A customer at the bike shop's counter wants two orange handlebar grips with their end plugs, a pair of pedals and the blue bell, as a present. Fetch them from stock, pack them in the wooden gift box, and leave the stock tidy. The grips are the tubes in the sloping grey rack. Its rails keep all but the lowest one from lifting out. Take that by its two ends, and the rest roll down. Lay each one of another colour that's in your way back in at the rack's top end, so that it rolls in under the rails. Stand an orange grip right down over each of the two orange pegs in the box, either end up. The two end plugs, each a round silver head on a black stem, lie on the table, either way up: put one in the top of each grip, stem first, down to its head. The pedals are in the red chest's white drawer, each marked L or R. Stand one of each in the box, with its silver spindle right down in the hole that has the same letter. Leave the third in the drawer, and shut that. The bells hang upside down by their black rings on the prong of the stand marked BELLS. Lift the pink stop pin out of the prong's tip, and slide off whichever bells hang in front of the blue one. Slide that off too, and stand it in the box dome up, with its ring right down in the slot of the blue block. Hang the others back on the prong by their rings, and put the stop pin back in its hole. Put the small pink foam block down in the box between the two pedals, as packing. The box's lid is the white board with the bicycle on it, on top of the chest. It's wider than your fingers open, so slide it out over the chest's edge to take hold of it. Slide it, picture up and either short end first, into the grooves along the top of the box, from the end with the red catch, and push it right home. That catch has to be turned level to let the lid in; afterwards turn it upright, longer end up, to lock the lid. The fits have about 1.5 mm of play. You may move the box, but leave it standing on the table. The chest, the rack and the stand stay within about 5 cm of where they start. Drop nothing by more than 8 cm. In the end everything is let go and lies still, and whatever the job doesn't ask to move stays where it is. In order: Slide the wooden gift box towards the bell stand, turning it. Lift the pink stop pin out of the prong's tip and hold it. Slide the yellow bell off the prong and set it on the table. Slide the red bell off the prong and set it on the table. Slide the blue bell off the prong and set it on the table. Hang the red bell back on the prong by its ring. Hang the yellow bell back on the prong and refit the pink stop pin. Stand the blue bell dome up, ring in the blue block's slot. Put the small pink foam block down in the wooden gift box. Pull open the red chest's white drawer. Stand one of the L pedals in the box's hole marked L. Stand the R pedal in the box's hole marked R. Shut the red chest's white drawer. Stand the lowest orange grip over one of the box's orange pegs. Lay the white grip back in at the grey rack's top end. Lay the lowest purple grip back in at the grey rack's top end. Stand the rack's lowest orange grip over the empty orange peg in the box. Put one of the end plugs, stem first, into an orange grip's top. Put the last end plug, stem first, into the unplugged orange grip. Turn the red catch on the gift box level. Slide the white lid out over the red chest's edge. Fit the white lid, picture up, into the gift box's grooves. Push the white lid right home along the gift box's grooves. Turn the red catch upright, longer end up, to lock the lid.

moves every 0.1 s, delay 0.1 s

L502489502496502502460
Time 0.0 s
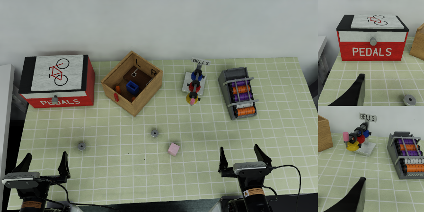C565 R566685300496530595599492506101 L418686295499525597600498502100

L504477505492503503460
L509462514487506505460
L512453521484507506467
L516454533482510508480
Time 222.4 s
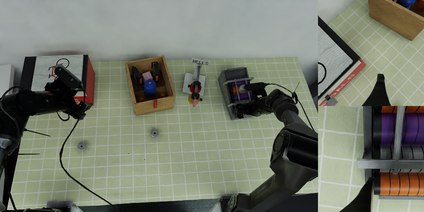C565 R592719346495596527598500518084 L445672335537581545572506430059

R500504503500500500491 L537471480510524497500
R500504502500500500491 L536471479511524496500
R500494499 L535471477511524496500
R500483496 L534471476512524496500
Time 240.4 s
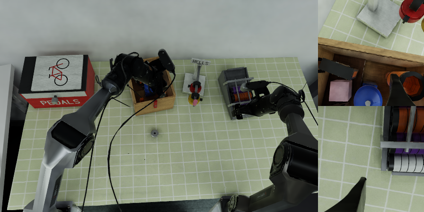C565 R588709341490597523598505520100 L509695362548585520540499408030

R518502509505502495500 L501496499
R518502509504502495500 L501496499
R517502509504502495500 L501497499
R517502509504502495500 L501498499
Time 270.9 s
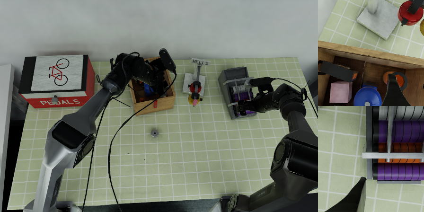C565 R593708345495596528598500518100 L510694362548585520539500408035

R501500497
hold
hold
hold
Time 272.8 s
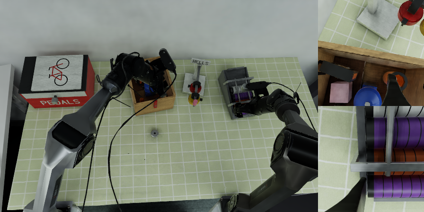C565 R594718348496595530599499517100 L510694362548585520539500408035

R496506500
R496506500498499500470
R496505500498499500470
R497504500498499500482
R499504499498499500487
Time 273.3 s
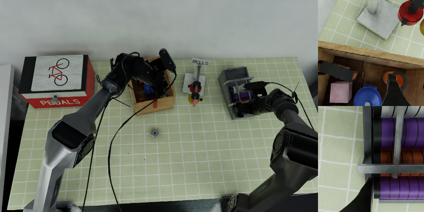C565 R592719348495596529598499518084 L510694362548585520539500408035

R499504499499500500487
R499504499499500500487
R499500498
R500497497
R500494496
R499492495
R499487493
R500484492
R501480490
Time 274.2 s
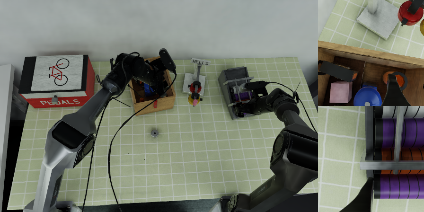C565 R592717347495596529598500518084 L510694362548585520539500408035

R502477488
R502479489
R502482491
R502489494
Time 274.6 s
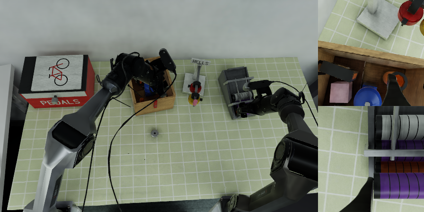C565 R592711344495596529598500519084 L510694362548585520539500408035

R502493497
R502495498
R502495499
R502495499
R502495499
R502495499
R502495499
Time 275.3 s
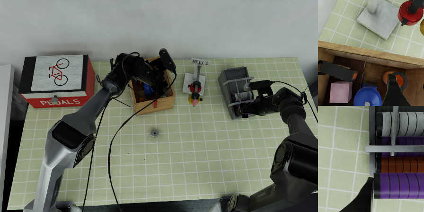C565 R592709343495596528598500519084 L510694362548585520539500408035

R502496500
R502497500
R501498500
hold
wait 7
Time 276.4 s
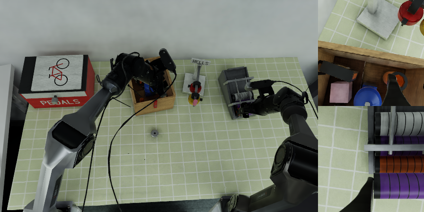C565 R593708343495596528598500518084 L510694362548585520539500408035

hold
R498493513
R496485526501499501490
R493484537502499502490
R488489540501498504490
R486493540501498504490
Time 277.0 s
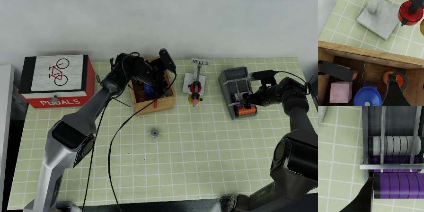C565 R593702352495595531598499518084 L510694362548585520539500408035

R488497529500498504490
R488496530501499504490
R487495534501499505490
R486493540502499505490
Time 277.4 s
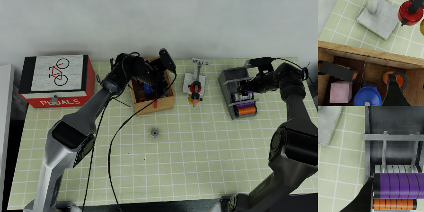C565 R591699363493594533598501520084 L510694362548585520539500408035

R488497529501499504490
R487498529501498504490
R487498533501498505490
R488500528500498504490
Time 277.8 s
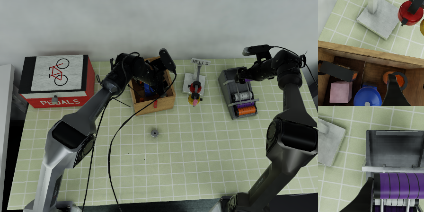C565 R589696374490593536598503521084 L510694362548585520539500408035

R489511520500499505490
R489521515499498505490
R491529513499498506490
R492531513499498505490
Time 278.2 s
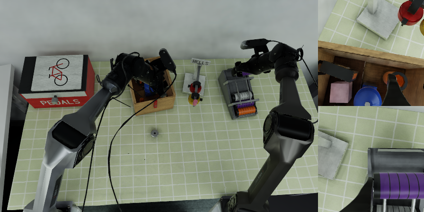C565 R587698380486593535598507521084 L510694362548585520539500408035

R495526512500498504490
R499520511501498503490
R502513509
R505507508
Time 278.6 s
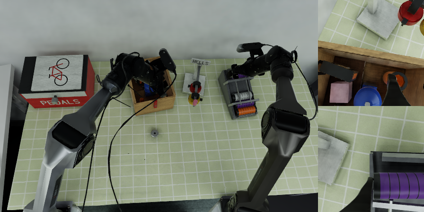C565 R585706382481593533597512523084 L510694362548585520539500408035

R505505506502501498490
R503505505502502495490
R501507504502503493490
R500507504502503491490
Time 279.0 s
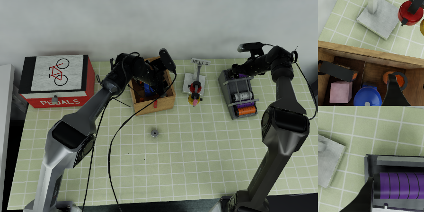C565 R587707383483592534597510522084 L510694362548585520539500408035

R501505503502502492490
R501504503502502493490
R502503503502501495490
R502503502502501497490
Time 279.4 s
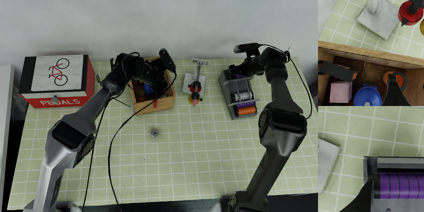C565 R586708384490593535598503520084 L510694362548585520539500408035

R502502502502500498518
R502502502502500499518
R502502502501500499513
R501502501
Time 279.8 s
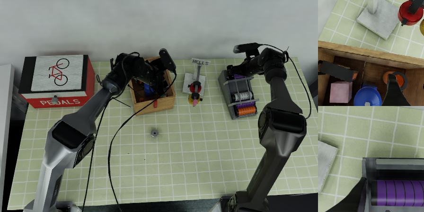C565 R586708384492593536598501520099 L510694362548585520539500408035

R500502501
R500502501
R500502501
R499489496
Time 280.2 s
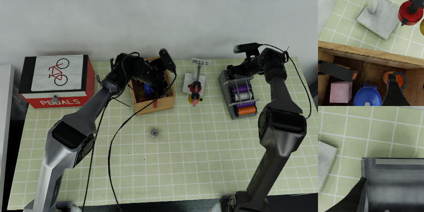C565 R587708384492593536598501520100 L510694362548585520539500408035

R499476492
R501478477
R503486464498500500500
R504496462497500500500
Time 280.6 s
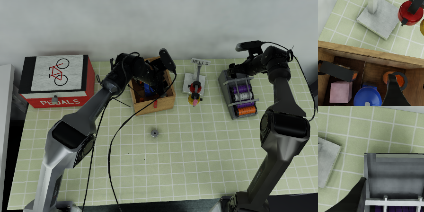C565 R587701380493593537598500519100 L510694362548585520539500408035

R506507462496500499500
R506512462497500499500
R506515460497500499500
R505512471
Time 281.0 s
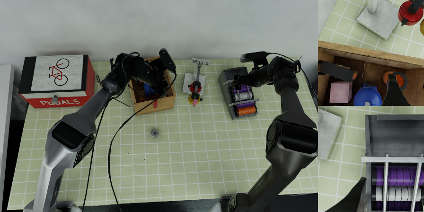C565 R589702367494594532598500519100 L510694362548585520539500408035

R505511472499499499500
R504510472499499500500
R504511471498500500500
R503509478
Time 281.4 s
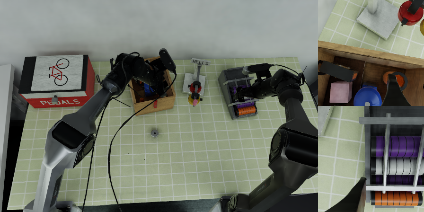C565 R592705356494595530598500519100 L510694362548585520539500408035

R502508482
R501507485500500500500
R501507486
R500506488500499500500
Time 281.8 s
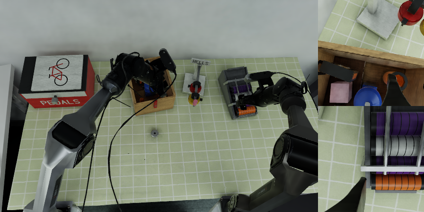C565 R593706350495596528598500519100 L510694362548585520539500408035

R500505490
R500504493
R500505493500500500500
R500505493
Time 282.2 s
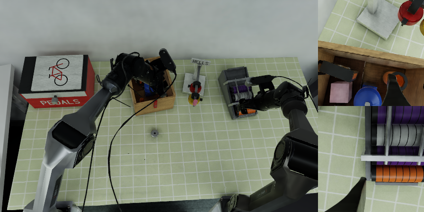C565 R593707347495596528598499520100 L510694362548585520539500408035

R500505492499500500500
R500505494
R500504496
R499503497
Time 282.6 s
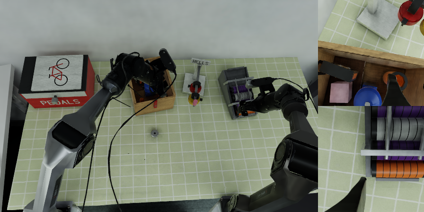C565 R594708345495596527598500519100 L510694362548585520539500408035

R499503498
R499503499
R499503499
R499503498
R499503498
R499503499
R499504498
R499504498
R499504498
R499503499
R499503499
R500503499
R500503499
R500502500
R499502500
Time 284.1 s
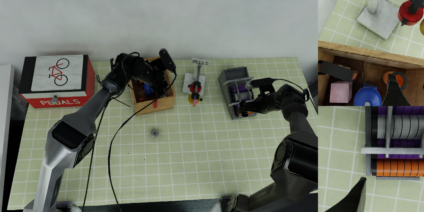C565 R594708344495596527598499520100 L510694362548585520539500408035

R499502500
R499502500
R499502500
R499502500
R499502499
R499502499
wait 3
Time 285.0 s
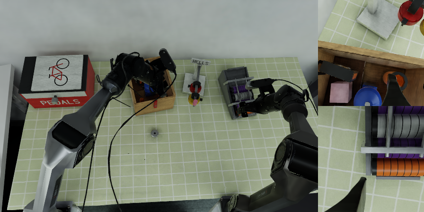C565 R594708344495596527598499520100 L510694362548585520539500408035

R499508503 L498493500502504498525
R498515506 L496485500504508497525
R498520507 L494473499507514495513
R497523507 L491464498510517493500
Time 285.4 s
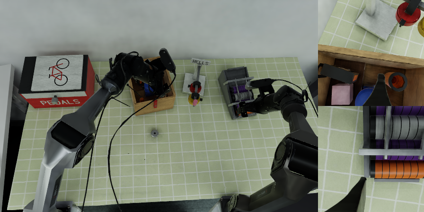C565 R594710345496596528598499519100 L510693362550584520534502406059

R496523506 L490458497512518491500
R496522506 L490457496513519491500
R497519505 L491459495513518491500
R497516504 L491460494514518491500
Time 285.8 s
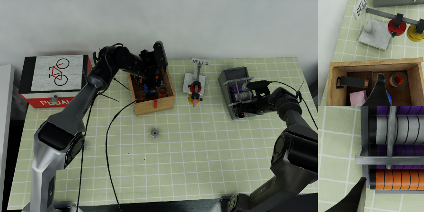C565 R594716347496596528598499519100 L507682362560578520519511402059

R497511503 L490460494515517491500
R497508501 L490460494516517491500
R497505500 L490460493516516492500
R497505500 L490460492517515492500
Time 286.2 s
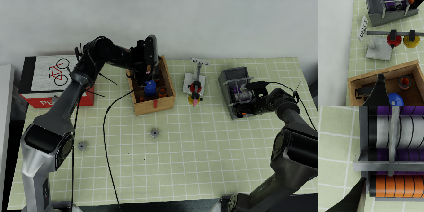C565 R594719348496596528598499519100 L504668362571567521500529404059

R497504500 L490460491517514492500
R497504500 L489460491518513491500
R497505500500500501470 L492464492517512492500
R497505500500500501470 L496468493516511493500
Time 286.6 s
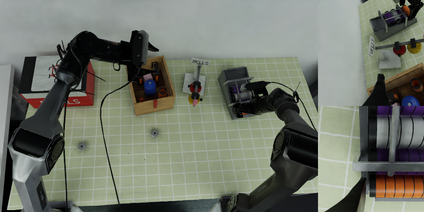C565 R593719348496596528598499519094 L500655361579557522490548413059

R498504500499500501482 L507482496511508495500
R499504500499500500487 L516493498507506496500
R499504500499500500487 L518499500504503497500
R499504500499500501487 L518503501501501498500
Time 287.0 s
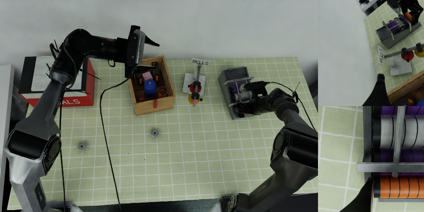C565 R593719348495596528598499520084 L501650360583551522485559421059

R499504500 L512503501
R499504500 L507500501
R499500499 L503499501
R499497497 L503499501
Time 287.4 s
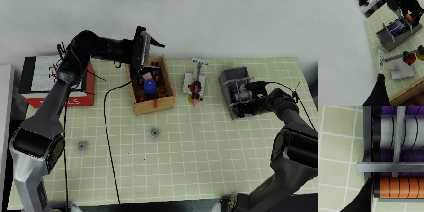C565 R593719348495596528598499520084 L504651360584550522484560421059

R499493496 L503499501
R499490495 L503499501
R500483492 L503499501
R501477490 L502500500
R497469492501501502490 L502500500
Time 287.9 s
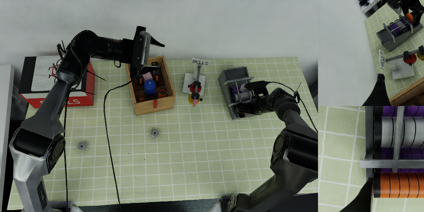C565 R593716347495596528598499520084 L504651361584550522485560422059

R492463494502500503490 L502500500
R481464503504500507490 L502500500
R474466512505499509490 L502500500
R467469518506499512490 L502500500
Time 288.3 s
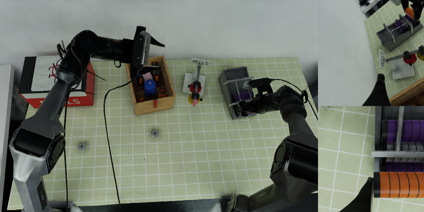C565 R590707345491595530598503520084 L504651361584550522485560422059

R472476515505499510490 L502500500
R470477514505498510490 L502500499
R466476515506498511490 L502500499
R461474518507497512490
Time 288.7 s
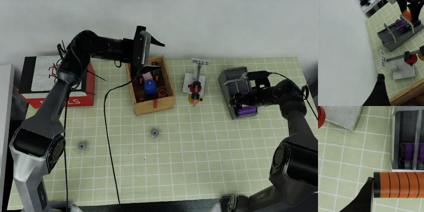C565 R581701350480592535597513520084 L505650361584550522485560422059

R468478514505497510490
R468477514505497510490
R465476514505496511490
R460475515506496513490
